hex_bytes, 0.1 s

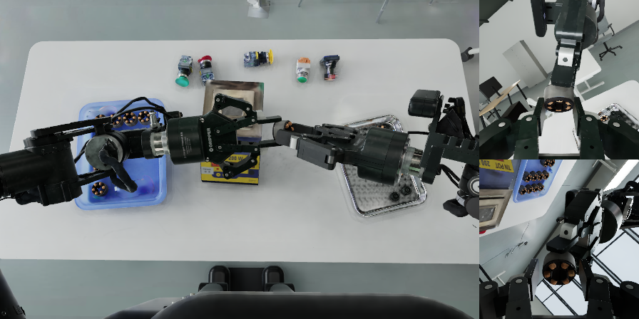R 65 518 192, -86 35 37, -50 -71 -49, 45. L 42 528 200, 99 0 10, 9 54 -84, 34. Camera 859, -2 96 28, 100 3 0

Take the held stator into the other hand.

7FF8007BC8018A580779D800800800800800800C07
